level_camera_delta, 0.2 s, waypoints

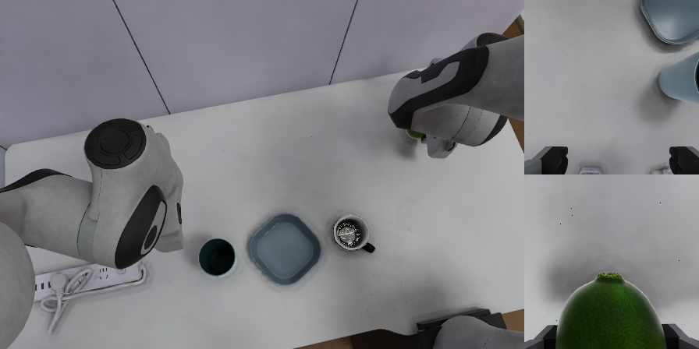R 375 791 377, 0 100 0, 5 0 100, 59. L -168 685 171, 0 100 1, 20 1 -98, 74. Camera 835, 0 95 31, 100 0 0

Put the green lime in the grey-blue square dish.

R497490497500499500459 L500500500500500500502
